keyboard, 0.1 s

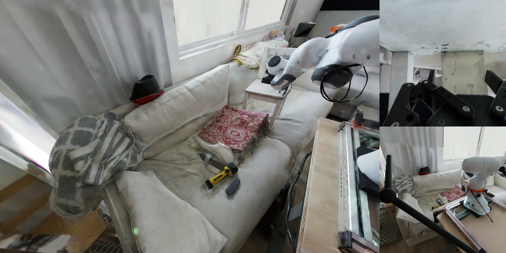R 667 495 1058, 54 57 62, -77 3 64, 88. Camera 825, -5 69 72, 100 7 0

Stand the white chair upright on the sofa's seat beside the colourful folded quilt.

-
